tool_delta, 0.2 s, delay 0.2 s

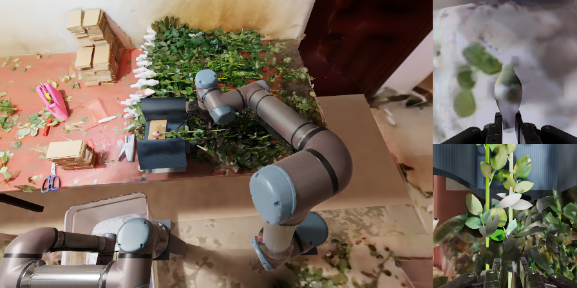R -42 913 564, 1 100 0, -7 0 100, 26. L -677 1569 -37, 0 100 0, 7 0 -100, 18. Camera 1847, -1 89 46, 100 1 0

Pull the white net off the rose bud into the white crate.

R500501358499500500549 L500500547500500500482
